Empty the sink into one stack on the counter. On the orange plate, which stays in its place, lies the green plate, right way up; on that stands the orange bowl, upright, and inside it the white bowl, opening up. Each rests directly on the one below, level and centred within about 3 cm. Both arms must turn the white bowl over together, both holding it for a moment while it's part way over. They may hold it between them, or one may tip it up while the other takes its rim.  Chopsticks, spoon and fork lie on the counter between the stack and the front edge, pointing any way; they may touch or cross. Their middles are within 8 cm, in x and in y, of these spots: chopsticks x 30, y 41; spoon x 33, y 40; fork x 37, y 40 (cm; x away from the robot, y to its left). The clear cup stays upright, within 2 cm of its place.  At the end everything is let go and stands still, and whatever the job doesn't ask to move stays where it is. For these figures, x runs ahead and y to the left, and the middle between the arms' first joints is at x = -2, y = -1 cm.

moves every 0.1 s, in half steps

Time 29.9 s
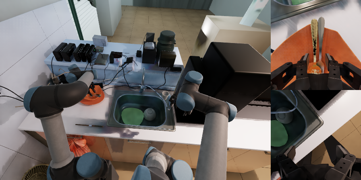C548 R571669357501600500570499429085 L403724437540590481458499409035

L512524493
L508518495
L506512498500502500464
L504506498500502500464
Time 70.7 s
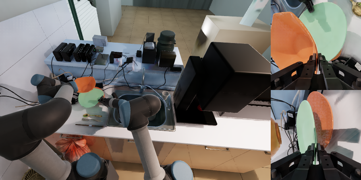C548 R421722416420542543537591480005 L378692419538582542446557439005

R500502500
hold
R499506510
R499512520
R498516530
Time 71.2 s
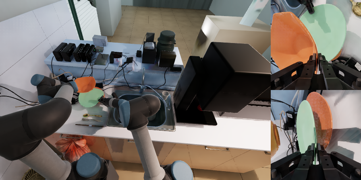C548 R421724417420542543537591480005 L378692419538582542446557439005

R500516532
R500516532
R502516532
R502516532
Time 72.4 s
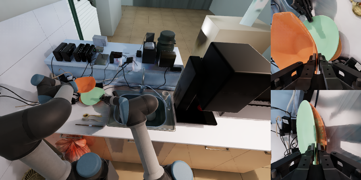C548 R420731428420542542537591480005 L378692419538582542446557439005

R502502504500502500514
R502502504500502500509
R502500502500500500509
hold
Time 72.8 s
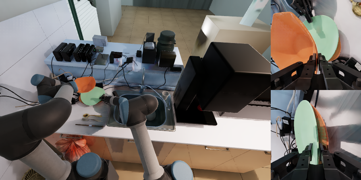C548 R420731428420542543537591480014 L378692419538582542446557439005

hold
R504502504
R504502502
hold
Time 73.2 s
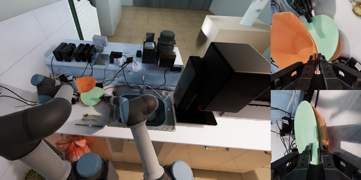C548 R420731428420542543537591480014 L378692419538582542446557439005

hold
hold
R508496497
R517492491
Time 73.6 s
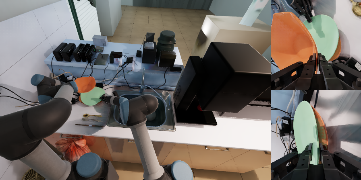C548 R421731428420542543537591480014 L378692419538582542446557439005

R525486488500500500506
R525482486500500500506
R527478486502500500505
R529456484
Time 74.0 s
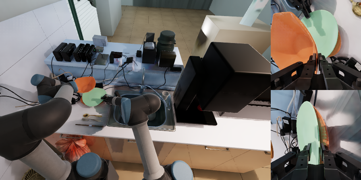C548 R425730425420543542537590479020 L378692419538582542446557439005

R533434482
R531418482
R529420484
R527422486
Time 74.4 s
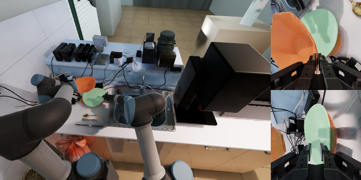C548 R431718422420543543537590479020 L378692419538582542446557439005

R527422486
R517446491
R506472494
R498492498
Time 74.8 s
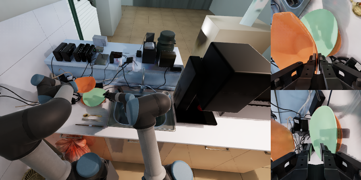C548 R434710421420543543537590480020 L378692419538582542446557439005

R498492498
R498492498
R498492498
R498494498
R498496500
R500496500
hold
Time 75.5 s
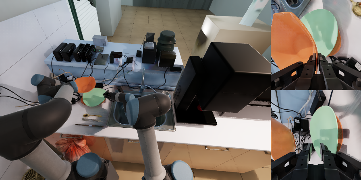C548 R434710421420542543537591480020 L378692419538582542446557439005

hold
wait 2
R500500500
R500504500504498498500
R500508500510496493500
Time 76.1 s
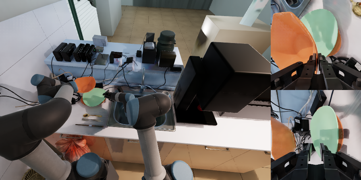C548 R434709421420542543538591482020 L378692419538582542446557439005

R500512498517492489500
R500518498521488483500
R500522498525484482500
R502528498529482478500
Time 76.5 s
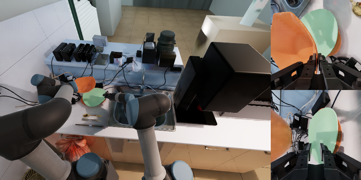C548 R434711421421544543547588498020 L378692419538582542446557439005

R502532498534480476500
R502534496536480474500
R500538496538478472500
R502540494538476470500
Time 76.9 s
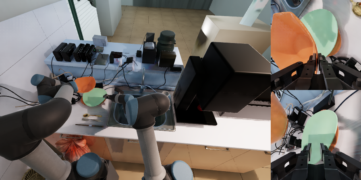C548 R434715420422546543559577525020 L378692419538582542446557439005

R502542494540474468500
R502542494540472468500
R502542494540472468500
R502542494540472468500
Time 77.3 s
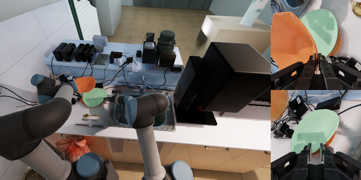C548 R435721420424549543565554553020 L378692419538582542446557439005

R502540494538472468500
R503540492538472470500
R503538492534474472500
R503538492532476474500
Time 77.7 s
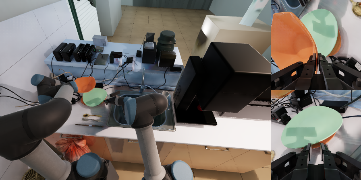C548 R435725419426553542562527574020 L378692419538582542446557439005

R502534494530478476500
R502532494525478478500
R502530494521482481500
R502528494517484485500
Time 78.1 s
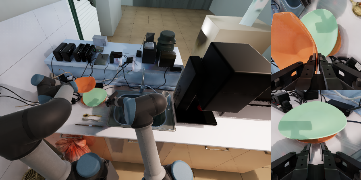C548 R436729419428555542554507584020 L378692419538582542446557439005

R500522494513488489500
R500518496506492492500
R500514496
R502510498
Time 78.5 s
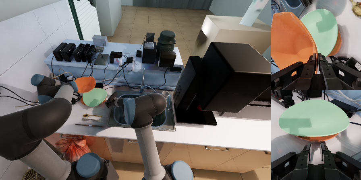C548 R436730418428556541550500586020 L378692419538582542446557439005

R502510498
R502510498
R500510498
R500506500
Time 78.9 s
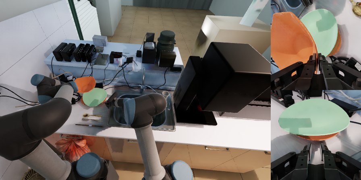C548 R436731418428556541550501586020 L378692419538582542446557439005

R500504500
hold
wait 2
R492508505
R483514511
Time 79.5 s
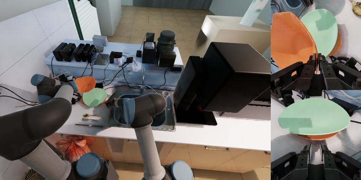C548 R436732418428556541550501586020 L378692419538582542446557439005

R475518514
R475516514
R481512511
R481506511
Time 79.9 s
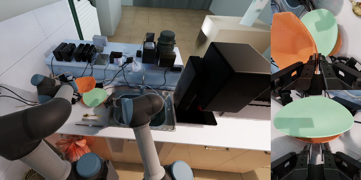C548 R432735421428556541550501586020 L378692419538582542446557439005

R479502511
R471500514
R471500514
R477500511
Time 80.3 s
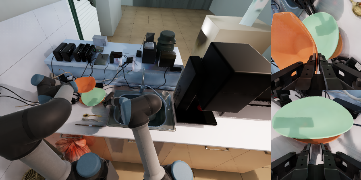C548 R427735423428556541550501586020 L378692419538582542446557439005

R486500507
R488502505
R500500498
R511498491
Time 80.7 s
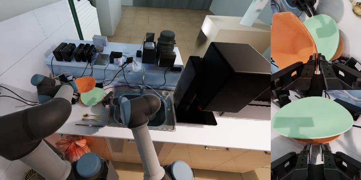C548 R426735424428556541550501586020 L378692419538582542446557439005

R515498489
R531460482
R552426471
R546432475
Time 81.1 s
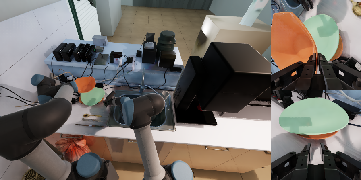C548 R433729420429557541550501586020 L378692419538582542446557439005

R521464489
R502492502
R502492502
R502492502
R500492502
R500494500
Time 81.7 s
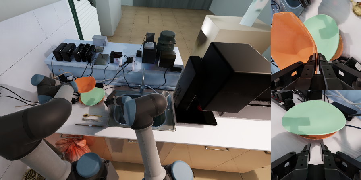C548 R434727419428557541550501586020 L378692419538582542446557439005

hold
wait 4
L509546511496500502495
L530632526488500507495
L540668529483500509495
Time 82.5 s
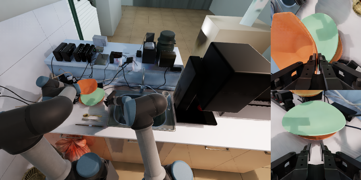C548 R434726419428556541550501586020 L381704421536585539444553436005

L529614516488500507495
L510538505
L502504500
hold
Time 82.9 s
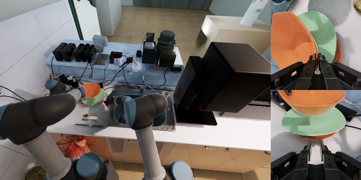C548 R434726419428556541550501586020 L383714423534587536443550435005

hold
L502514500
L500526500
L500530500
L500524500
